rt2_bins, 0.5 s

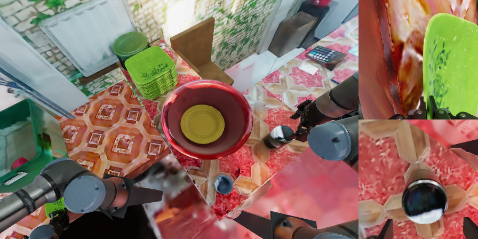R 390 -334 372, 1 9 -100, -99 17 0, 87. L -148 725 33, 56 44 -70, 55 44 71, 8. Camera 72 3 962, 43 18 -88, 20 -97 -10

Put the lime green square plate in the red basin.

0 128 128 128 128 128 128 1 108 112 207 128 128 128 255
